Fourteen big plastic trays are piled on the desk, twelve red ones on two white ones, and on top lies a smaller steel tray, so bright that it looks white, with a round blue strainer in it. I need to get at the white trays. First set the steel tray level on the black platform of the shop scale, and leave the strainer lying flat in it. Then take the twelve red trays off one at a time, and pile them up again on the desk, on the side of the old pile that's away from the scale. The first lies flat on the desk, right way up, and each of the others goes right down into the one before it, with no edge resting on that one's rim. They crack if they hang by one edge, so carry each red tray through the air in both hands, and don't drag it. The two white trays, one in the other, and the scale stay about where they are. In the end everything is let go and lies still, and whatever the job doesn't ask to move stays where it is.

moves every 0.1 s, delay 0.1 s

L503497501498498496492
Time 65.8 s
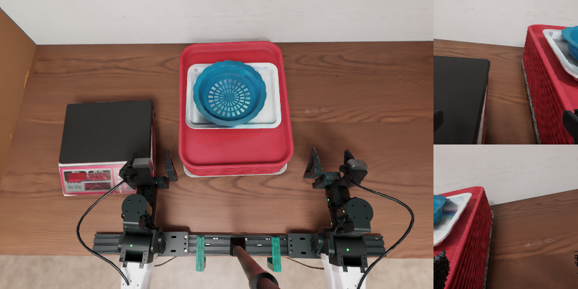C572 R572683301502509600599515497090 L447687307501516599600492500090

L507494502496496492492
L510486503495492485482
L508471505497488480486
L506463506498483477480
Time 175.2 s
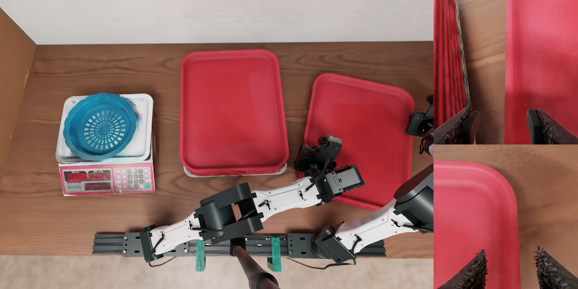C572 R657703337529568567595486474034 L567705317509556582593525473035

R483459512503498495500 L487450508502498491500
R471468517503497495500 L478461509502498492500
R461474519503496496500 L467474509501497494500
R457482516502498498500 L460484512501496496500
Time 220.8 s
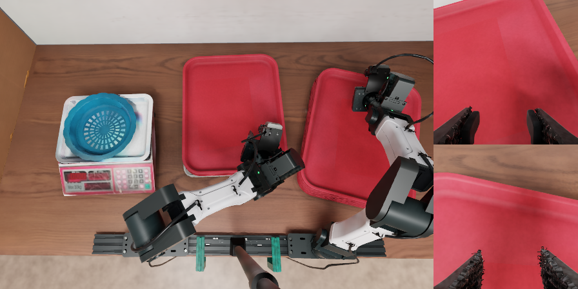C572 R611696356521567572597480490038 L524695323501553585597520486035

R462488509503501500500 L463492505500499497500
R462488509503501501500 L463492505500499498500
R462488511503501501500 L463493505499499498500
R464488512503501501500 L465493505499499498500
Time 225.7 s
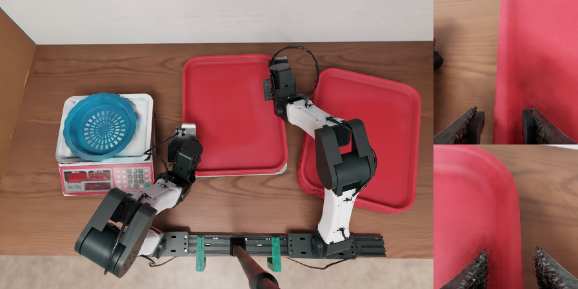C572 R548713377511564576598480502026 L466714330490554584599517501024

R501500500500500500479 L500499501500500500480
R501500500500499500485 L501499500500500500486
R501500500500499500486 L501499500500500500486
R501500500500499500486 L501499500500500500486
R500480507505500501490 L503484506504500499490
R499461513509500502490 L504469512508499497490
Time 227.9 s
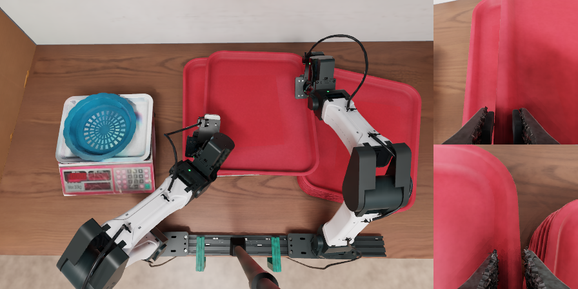C572 R571699368514571569598483497016 L486692326496558582598517493013

R544463492509502497490 L543485503505501499490
R544463492509502496490 L543486502505501499490
R544463492510502496490 L542487502505501499490
R543463492510502496490 L542487502506501499490
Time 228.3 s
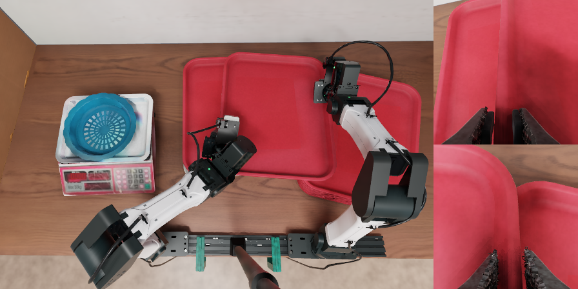C572 R586699363517572568598483493016 L499692325499558582598517489013

R544463492509502496490 L543487501506501499490
R543463492509501496490 L543487501505501499490
R543464492509501496490 L543488501505501499490
R543465491509501496490 L543489500505501499490
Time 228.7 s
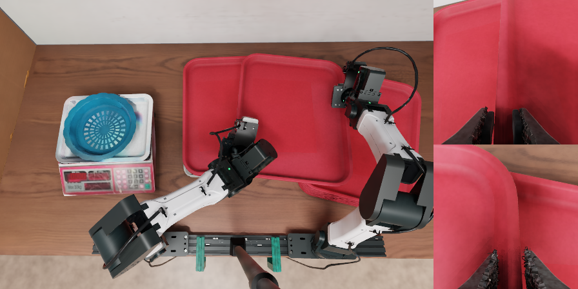C572 R599699358520571567598483489016 L511692324503557582597517485013

R543464491509501496490 L543489500505501499490
R543464491509501495490 L544489500506500499490
R543463492510501495490 L543489500506500499490
R542463491509501495490 L543490499506500498490
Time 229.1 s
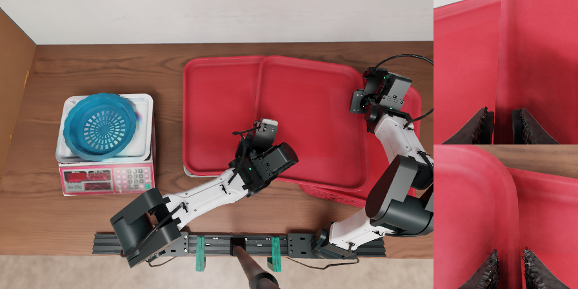C572 R613699353522572566598484485015 L524692323506558582597518481013

R542465491509501495490 L543490499505501498490
R542465492509501494490 L543491499505500499490
R542465493508501494490 L543491499505500499490
R542466494508500494490 L544492499506500498490
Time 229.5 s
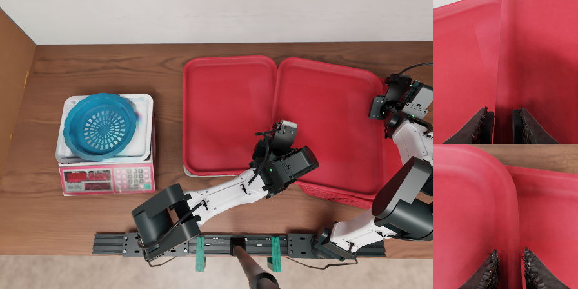C572 R627698347525571566597484480015 L537692321509558581596517477013

R543467496508500495490 L543493500506500498490
R543469497507500495490 L543493501506500499490
R543472497506500496490 L542494500506500499490
R543472497506500495490 L542495499506500499490
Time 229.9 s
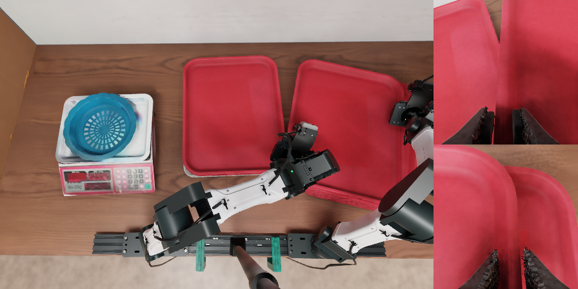C572 R642697341529569566595484475015 L550692320513558581595517473013

R542473497506499495490 L542496498506500499490
R542476496506499495490 L543498498506500499490
R533481499506499495490 L535505499506499499490
R524487502506498495490 L526512499505499499490
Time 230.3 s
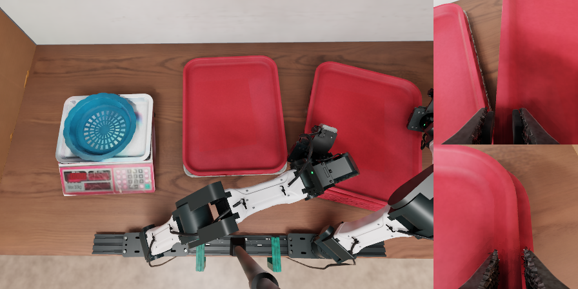C572 R655698336531569565595484472015 L562693318516558580594517470013

R514492506505498495490 L515517501505497499490
R508494508505497496490 L510519503506497499490
R506490506505498496490 L507514502506497500490
R504492504504498497490 L504514501505498501490
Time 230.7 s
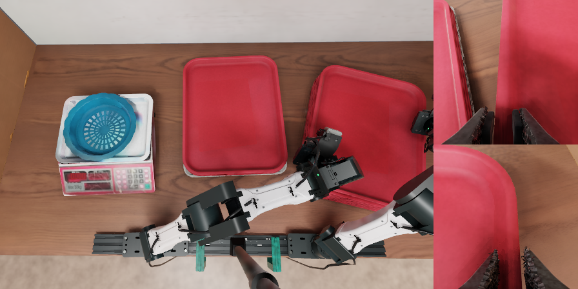C572 R659702336533567566594483471015 L566698318517557581594515469013

R501496503504498498490 L502517500505498501490
R501495503503498498490 L502516500505498501490
R501497502502498498490 L501515499504498502490
R501496502503498498490 L501514499504498502490
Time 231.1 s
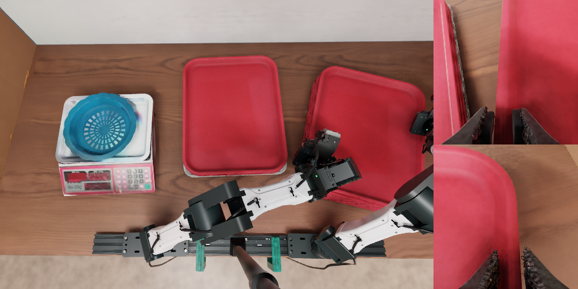C572 R659704336533567567594482471015 L567701318517556581594515470013

R501494502503498498490 L502513499504498502490
R501495503502499498490 L502514500504498502490
R501497503 L502515501504498502490
R501500503 L502518501504498502490
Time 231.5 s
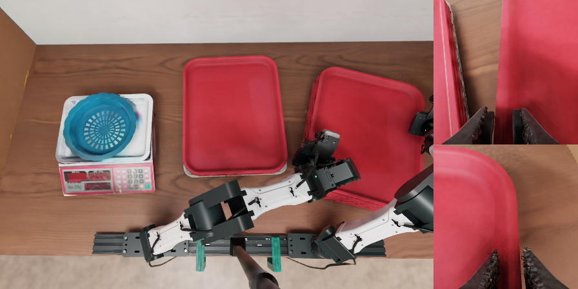C572 R659705337533566568594482472015 L567702319517556581594515470013

R501502503 L501519501504498502490
R500503502 L500518501503498503490
R500502501 L500515501503498503490
L500514500503498503490
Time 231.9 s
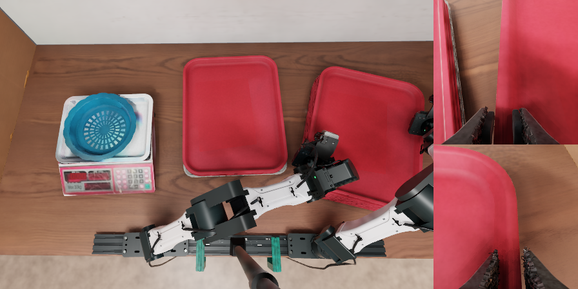C572 R660705338533564569594482472014 L567704319517555582594514470013

L500513500503498503490
L499513500503498503490
L500513500503498503490
L499512501502499503490
L499510501502499503490
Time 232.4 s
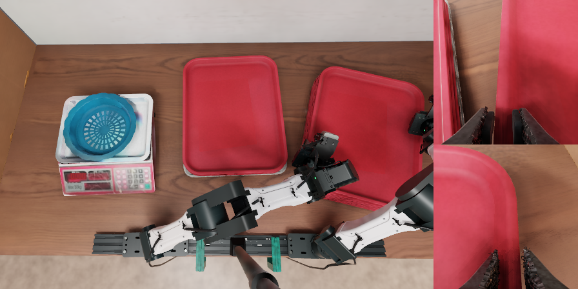C572 R660705338533564569594482472014 L567705319517555582595514471013

L499510500502499503490
L499509501502499503490
L499508501502499502490
L499507501
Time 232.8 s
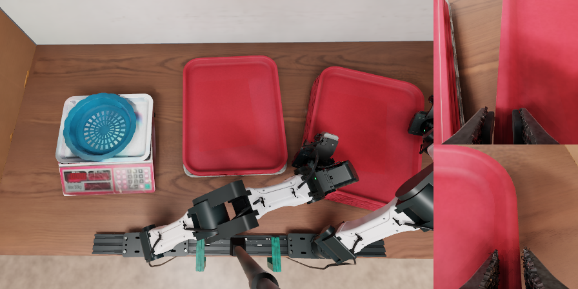C572 R660706338533564569594482472014 L567706319516554582595515471013

L499507501
L499507501
L499507501
L499509501
L499512501
R502491505504499499506 L500509499501499501506
R506482510508500497500 L501506497499499499500
R506483509507500498519 L501505497499499499519
R506483508506500498519 L501503497500499499519
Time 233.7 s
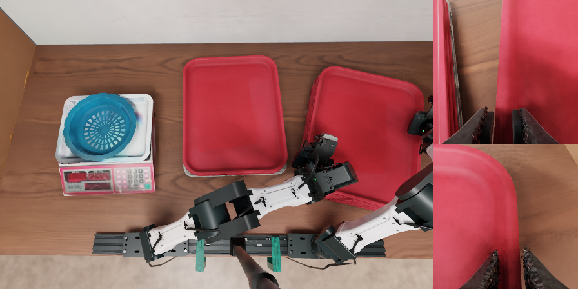C572 R660706338533563570594482472018 L567707319516554583595515472017

R505484506505500498510 L501502498500500499511
R505484506505500498500 L501503497
R505485506504501499500 L501503497
R504485506504501499500 L500503497
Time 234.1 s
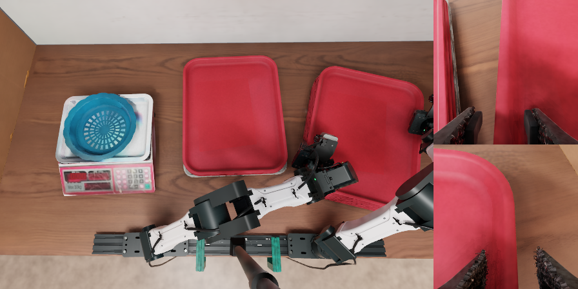C572 R660705339534562571594481472032 L567707319516554583595515472031

R503480504503500499500 L500495498
R502475503502500499500 L500486498
R500465500500500500500 L499469499500500501505
R499454499499500499500 L501451501501500500505
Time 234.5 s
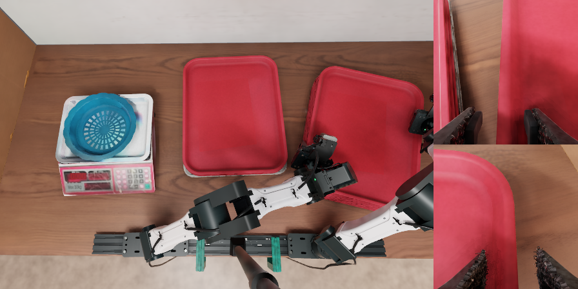C572 R660705338532564569594483472032 L566707318514555582594518472032

R496447502501499496506 L500443503502500497500
R493443505503499493506 L499438505503499493500
R480454510503498493500 L487445506504498493500
R469466513503497495500 L477452508504497493500
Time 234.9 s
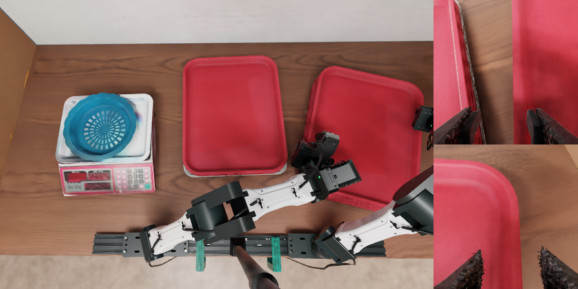C572 R657697338530567568595485473038 L564701318512557582593522472035

R462475514502497496500 L466464508503497495500
R459484510501498498500 L460476510502496497500
R460489508501499498500 L458483512501496498500
R461490507501500498500 L458484512501496498500
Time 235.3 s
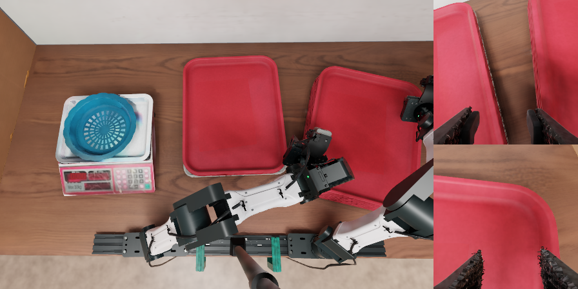C572 R645693345527566570596482479038 L555694318512555583595519474035

R461489508502500498500 L459483510501496497500
R462488508502500498500 L460482509501496497500
R462488508502500499500 L461483509501496497500
R462488507 L461484509501497497500
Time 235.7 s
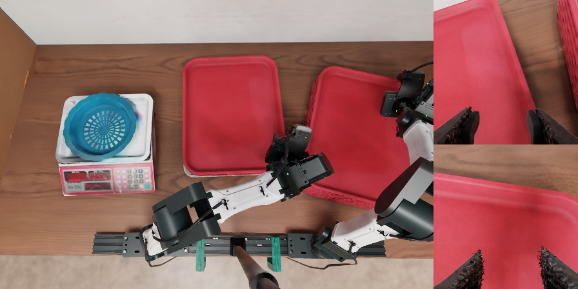C572 R628693350524566571597482484038 L541694321507554584596519479035

R463488507502501499500 L461486508501497497500
R463488508502500498500 L460487508501497498500
R464488508502500498500 L461488507500498498500
R464489508502501498500 L462489507500498498500
